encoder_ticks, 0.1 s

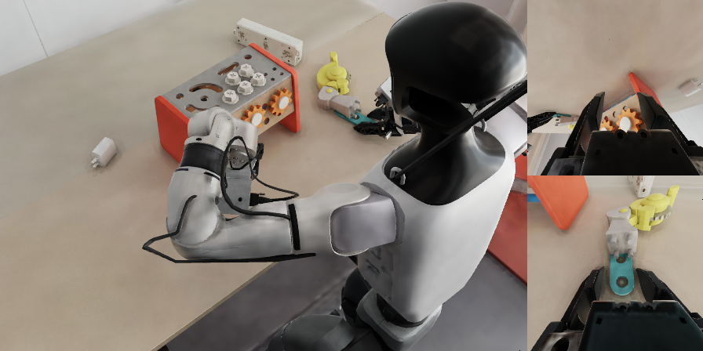R joints -29 -81 70 -16 76 -15 -21, 297 -193 10, 78 25 -57, 30 -95 -1, 47. L joints -68 76 -42 -19 50 -81 -48, 261 161 101, 35 -10 -93, 58 81 13, 47. Camera -220 415 780, 52 -35 -78, -55 -83 0
1717,1132,2849,1870,2912,1872,1812,47,1274,2908,1567,1836,2612,1131,1498,47

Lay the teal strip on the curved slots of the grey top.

1715,1138,2849,1882,2909,1871,1818,46,1274,2908,1567,1836,2612,1131,1498,49
